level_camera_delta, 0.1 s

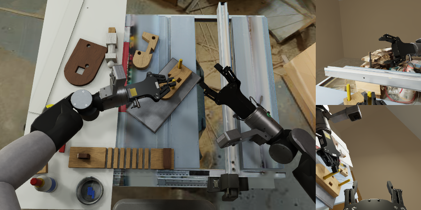R 142 740 333, -69 -8 72, 39 -87 28, 69. L 41 836 361, 95 7 30, 30 -1 -95, 9. Camera 909, 0 95 33, 100 0 0

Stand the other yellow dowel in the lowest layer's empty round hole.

R500500500500500500501 L500508499500500500491
